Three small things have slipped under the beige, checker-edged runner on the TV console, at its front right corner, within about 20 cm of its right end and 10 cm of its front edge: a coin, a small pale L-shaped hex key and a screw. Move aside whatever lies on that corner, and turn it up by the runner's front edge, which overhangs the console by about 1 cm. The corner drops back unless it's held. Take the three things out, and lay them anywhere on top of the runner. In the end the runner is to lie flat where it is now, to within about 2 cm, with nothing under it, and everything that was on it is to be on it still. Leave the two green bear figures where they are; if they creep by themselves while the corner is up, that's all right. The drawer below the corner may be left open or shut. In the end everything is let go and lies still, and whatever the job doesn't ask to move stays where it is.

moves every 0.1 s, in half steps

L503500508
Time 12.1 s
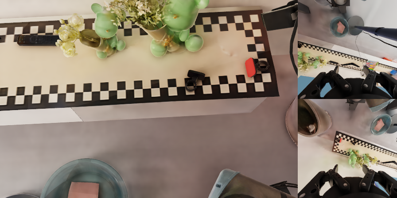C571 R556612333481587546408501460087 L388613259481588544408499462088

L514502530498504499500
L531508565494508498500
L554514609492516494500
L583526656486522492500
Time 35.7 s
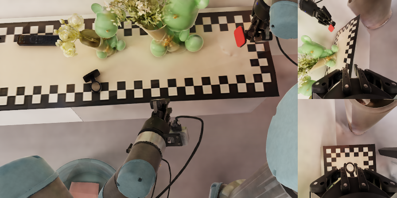C571 R572695371500600500502500400032 L510710321525562574522571433026

R475470524
R486486512
R493492506
R497496503
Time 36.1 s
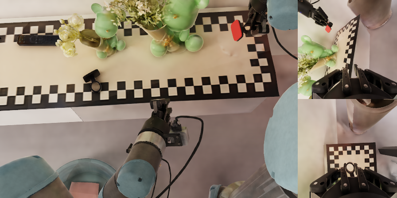C571 R569693373500600500502500400032 L510710321525562574522571433026

hold
hold
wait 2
R493516512500502500490
R472550542500508500490
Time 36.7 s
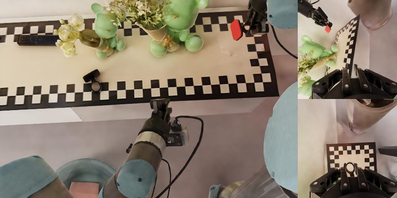C571 R569693374499600500502500400032 L510710321525562574522571433026

R441598579500516500490
R412642607501524498490
R397668613501526498490
R404654596501524498490
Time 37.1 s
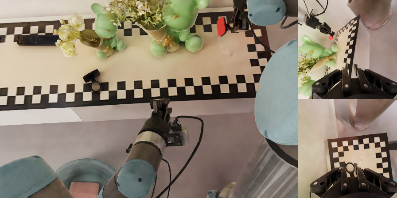C571 R560707384500600500493500400032 L510710321525562574522571433026

R429614566500516500490
R455572540500510500490
R476540520
R489520511
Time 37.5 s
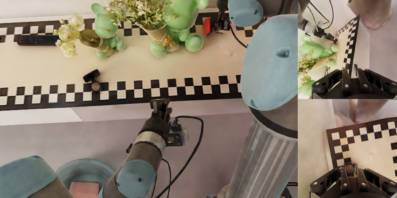C571 R554718390500600500488500401032 L510710321525562574522571433026

R496508505
R498504504
hold
hold
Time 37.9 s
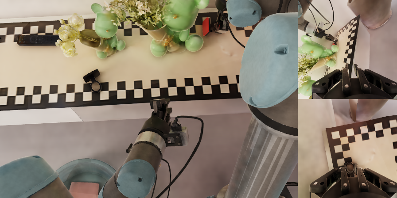C571 R553719391500600500488500401032 L510710321525562574522571433026

hold
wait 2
R501498498500500500516
R501498498500500500516
R501496498500500500516
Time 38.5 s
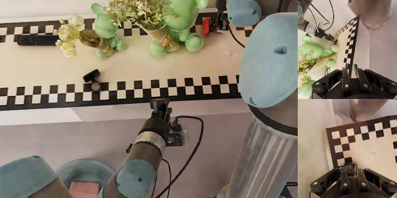C571 R553719391500600500488500401032 L510710321525562574522571433026

R501496498500500500516
R501496498500500500516
hold
R500474500
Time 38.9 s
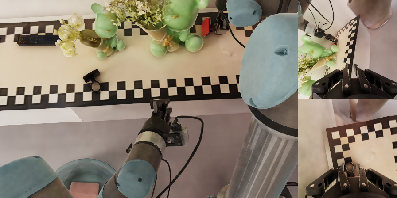C571 R553718391500600500488500401048 L510710321525562574522571433026

R500450500
R505412483502508501500
R510380465505518504500
R519370434508534508495
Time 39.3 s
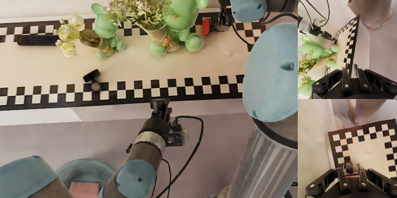C571 R553709389499600500485500401048 L510710321525562574522571433026

R525370409511546511495
R529374389512554514493
R531380379514560514490
R533382373513562516493
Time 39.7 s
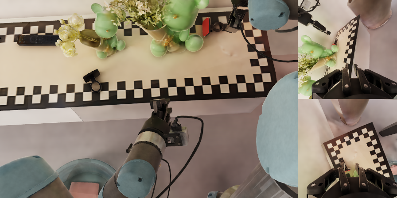C571 R557694377495600506465504407042 L510710321525562574522571433026

R532384370513564516495
R535386369513566516493
R533386369513566516500
R536386367514566514494
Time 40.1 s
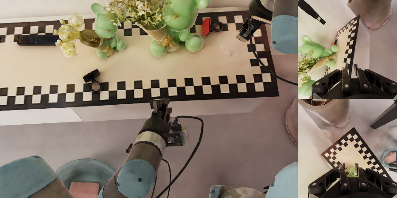C571 R561679361491599513441505420037 L510710321525562574522571433026

R534386367514566514494
R535388369514566514493
R533388369513564516495
R535388369515564517493
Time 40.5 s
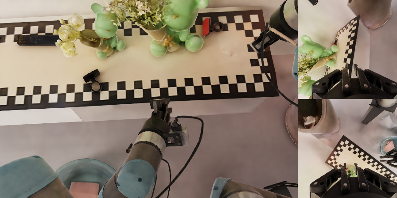C571 R565667347490597521423506436032 L510710321525562574522571433026

R535388369515564517495
R526414400510550513500
R515444433508534508500
R507470462505520504500
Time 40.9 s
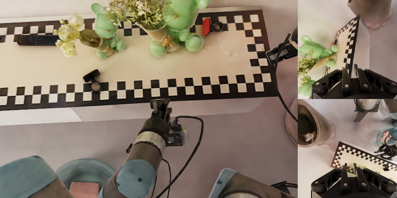C571 R569654333490595529409503458027 L510710321525562574522571433026

R503486482501510503500
R501494492
R502498496
hold
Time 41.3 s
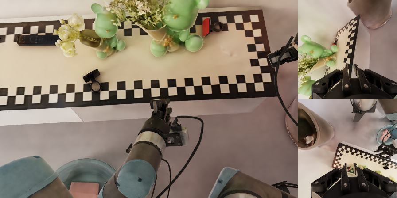C571 R569653331490595529408502461027 L510710321525562574522571433026

hold
hold
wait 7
L500512504
L502522510
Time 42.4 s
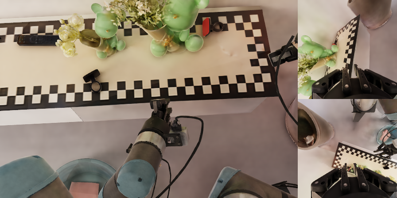C571 R569653331490595529408502461027 L510710321525562574522571433026

L504528512
L503536519
L502538520
L502536520
